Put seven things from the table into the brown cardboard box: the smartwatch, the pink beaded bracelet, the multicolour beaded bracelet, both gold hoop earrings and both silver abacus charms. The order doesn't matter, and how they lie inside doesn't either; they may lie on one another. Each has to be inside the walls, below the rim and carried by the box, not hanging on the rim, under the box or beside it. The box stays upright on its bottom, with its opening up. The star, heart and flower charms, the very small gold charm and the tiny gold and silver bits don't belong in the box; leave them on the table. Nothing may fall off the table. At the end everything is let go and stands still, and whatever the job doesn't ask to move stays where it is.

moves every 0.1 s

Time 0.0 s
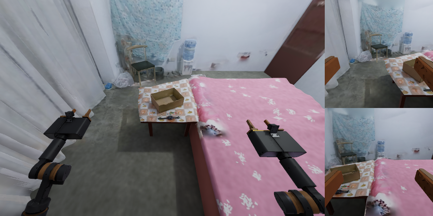C544 R612599336501500600600499499072e612640197 L397603356501498600600500499072e399644217 E500544

B505502499
R502497500 L498502500 B509504499
R501496500 L498502500 B514506500
R501497500 B517507500
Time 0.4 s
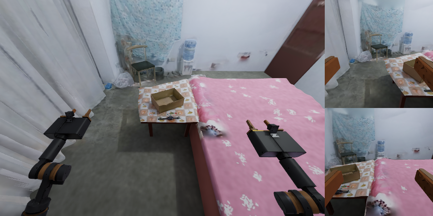C544 R612600336501500600600499499072e611640198 L397603356501498600600500499072e398644218 E500544

R501498500 B518508500
R501498500 L499502500 B518508500
R501498500 B518508500
R501498500 B518508500
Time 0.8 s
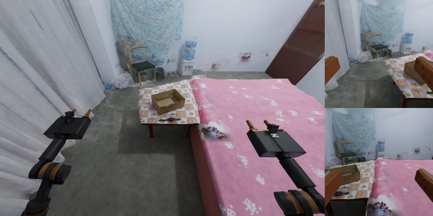C544 R609595335501500600600499499072e609635196 L394598354500498600600500500072e396639216 E500544

R501498499 B518508500
R501498500 B518508500
R501497500 B519508500
R501497500 B519508500
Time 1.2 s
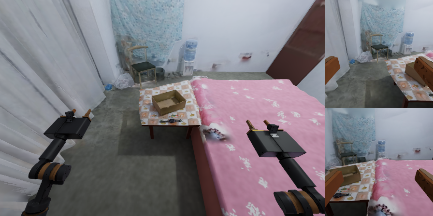C543 R610600336500500600600499500072e611640197 L395603353499498600600500501072e398644215 E500544

R501498500 B519508500
R501498500 B518508500
R501498500 B518508500
R501498500 B518508500
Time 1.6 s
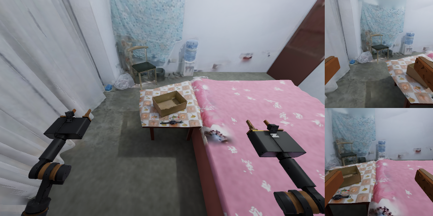C544 R610601334501500600600499499072e610642196 L395604354500498600600500500072e397646215 E500544

R501498500 B518508500
R501498500 B518508500
B518508500
B518508500
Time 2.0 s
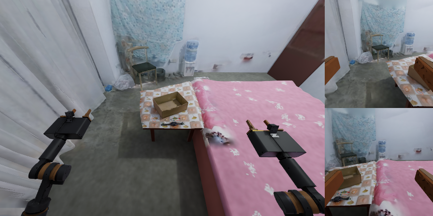C544 R607601334501500600600499499072e606641195 L392604354501498600600500499072e393645216 E500544

B518508500
B518508500
B519508500
B519508500
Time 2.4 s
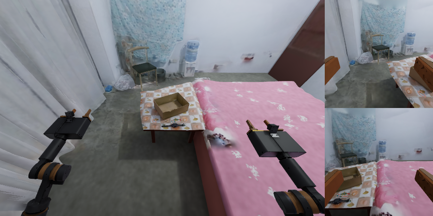C544 R612601334501500600600499499072e611642195 L397605354501498600600500499072e398646216 E500544

B519508500
B518508500
B518508500
B518508499
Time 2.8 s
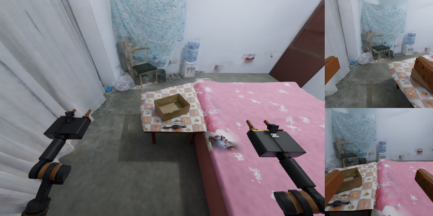C544 R607598339501500600600499499072e607639201 L392601359500498600600500500072e394643220 E500544

B518508500
B518508500
B518508500
B518508500
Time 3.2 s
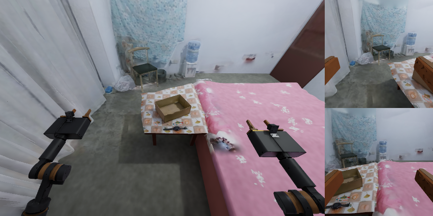C544 R608601332503500600600499497072e605641194 L394604356502498600600500498072e393645218 E500544

B518508500
B519508500
B519508500
B519508500
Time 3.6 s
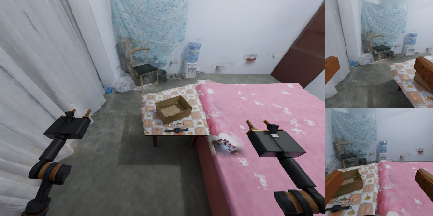C544 R609600332502500600600499498072e608640193 L394603353501498600600500499072e395644215 E500544

B518508500
B518508500
B518508500
B518508500
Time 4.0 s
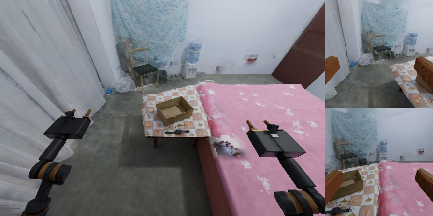C544 R606604334501500600600499499072e606644195 L391607352500498600600500500072e393648214 E500544

B518508500
B518508500
B518508500
B518508500
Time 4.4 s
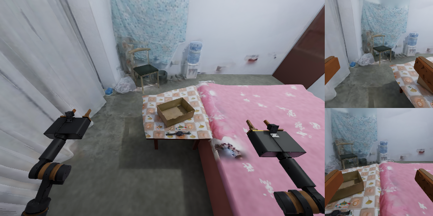C544 R611600333502500600600499498072e609640194 L396603354501498600600500499072e396644216 E500544

B519508500
B519508500
B519508500
B518508500
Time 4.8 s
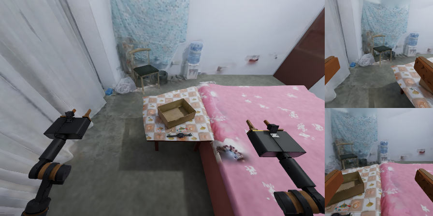C544 R611600333501500600600499499072e610640194 L396603353501498600600500499072e397644215 E500544

B518508500
B518508500
B518508500
B518508500
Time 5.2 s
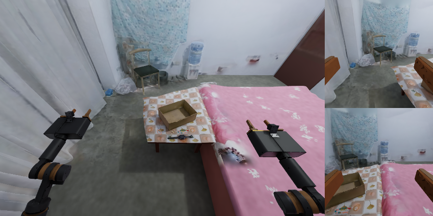C544 R610600334501500600600499499072e609640195 L395603353501498600600500499072e396644215 E500544

B518508500
B518508500
B518508500
B519508500
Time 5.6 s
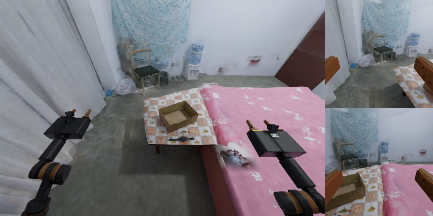C544 R610600334502500600600499498072e609641195 L395603354501498600600500499072e396645216 E500544

B519508500
B519508500
B518508500
B518508500
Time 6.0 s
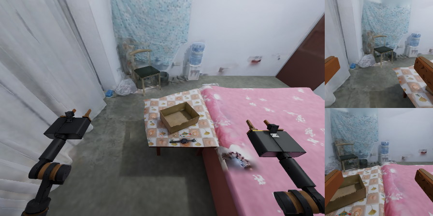C543 R605597334502500600600499498072e604638195 L390601355501498600600500499072e391642216 E500544

B518508500
B518508500
B518508500
B518508500
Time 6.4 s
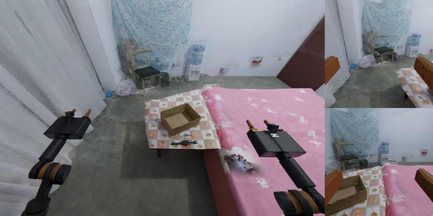C543 R609598334502500600600499498072e608639195 L394601355501498600600500499072e395643217 E500544

B518508500
B518508500
B519508500
B519508500
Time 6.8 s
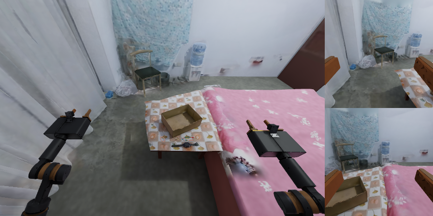C544 R608600332501500600600499499072e607640194 L393603352501498600600500499072e394644214 E500544

B519508500
B518508500
B518508500
B518508500
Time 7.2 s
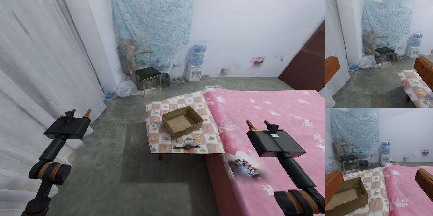C544 R609601333502500600600499498072e608641195 L394604354501498600600500499072e395645216 E500544

B518508500
B518508500
B518508500
B518508500
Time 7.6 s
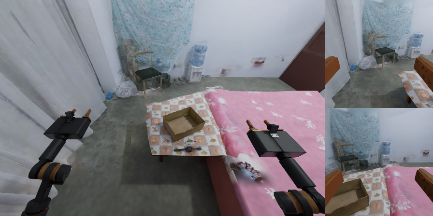C544 R608605336501500600600499499072e608645197 L393608355501498600600500499072e395649217 E500544

B518508500
B518508500
B519508500
B519508500
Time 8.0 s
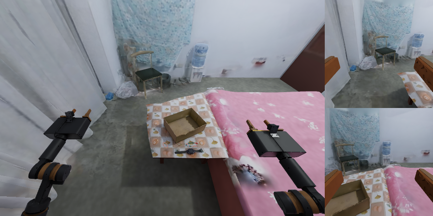C544 R611602333501500600600499499072e610643194 L396605352501498600600500499072e397647214 E500544

B519508500
B518508500
B518508500
B518508500
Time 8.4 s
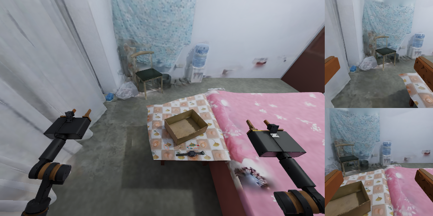C544 R610601334502500600600499498072e609641196 L395604355501498600600500499072e396645216 E500544

B518508500
B518508500
B518508500
B518508500
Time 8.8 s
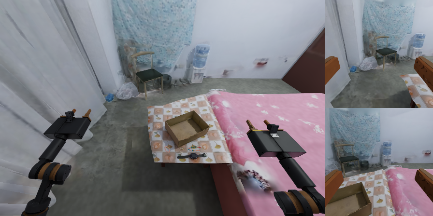C544 R608601337501500600600499499072e607642198 L393604357501498600600500499072e394645219 E500544

B518508500
B518508500
B519508500
B519508500
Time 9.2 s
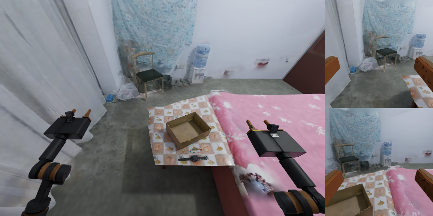C544 R609599333501500600600499499072e609639195 L394602352500498600600500500072e396643213 E500544

B519508500
B518508500
B518508500
B518508499
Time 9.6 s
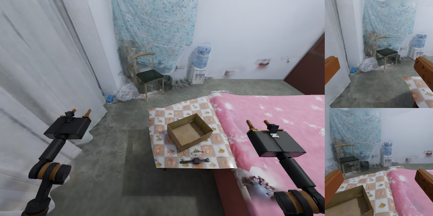C544 R611602337502500600600499498072e609643198 L396605358501498600600500499072e396647219 E500544

B518508499
B518508500
B518508500
B518508500
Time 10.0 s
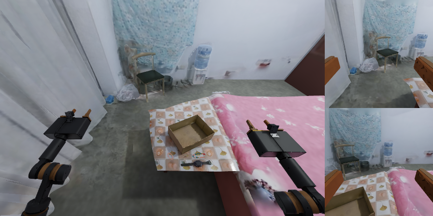C543 R609600334502500600600499498072e607640195 L394603355501498600600500499072e394644217 E500544

B518508500
B518508500
B519508500
B519508500
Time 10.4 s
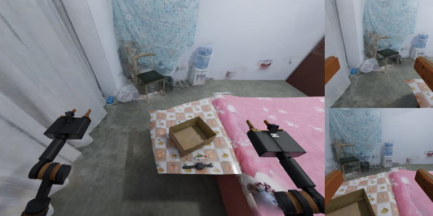C543 R611602333501500600600499499072e610642194 L396605353501498600600500499072e397646214 E500544

B519508500
B518508500
B518508500
B518508500
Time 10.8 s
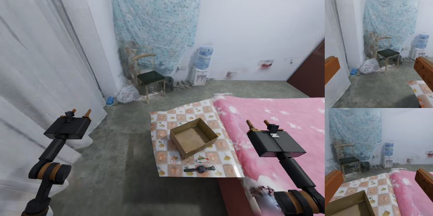C543 R610599335502500600600499498072e608640197 L395603357502498600600500498072e395644219 E500544

B518508500
B518508500
B518508500
B518508500
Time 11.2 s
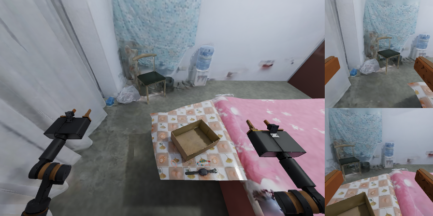C544 R612599335501500600600499499072e612639196 L397602354500498600600500500072e399643216 E500544

B518508500
B518508500
B519508500
B519508500
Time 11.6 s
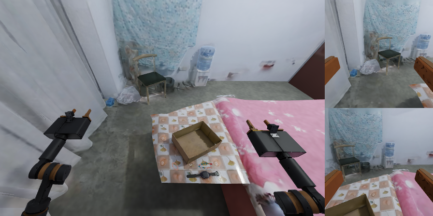C545 R606605335502500600600499498072e605645196 L391608355501498600600500499072e392649217 E500544

B519508500
B518509500
B518509500
B518508500
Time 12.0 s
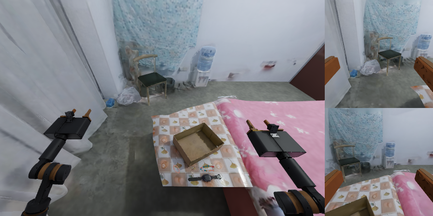C544 R611605332503500600600499497072e608645194 L397608356503498600600500497072e395649218 E500544

B518508500
B518508500
B518508500
B518508500
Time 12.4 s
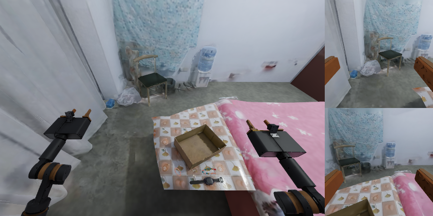C544 R612595332501500600600499499072e612635193 L397598352501498600600500499072e399639213 E500544

B519508500
B519508500
B519508500
B518508500
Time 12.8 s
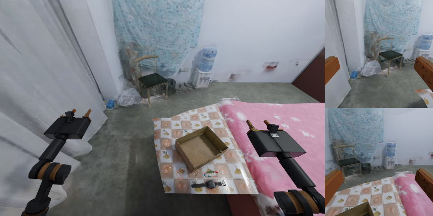C545 R611599331501500600600499499072e611640192 L396602349500498600600500500072e398644211 E500544

B518508500
B518508500
B518508500
B518508500
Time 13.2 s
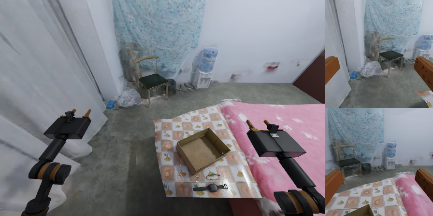C544 R607604329503500600600499497072e604645190 L392607352502498600600500498072e392649213 E500544

B518508500
B518508500
B518508500
B519508500
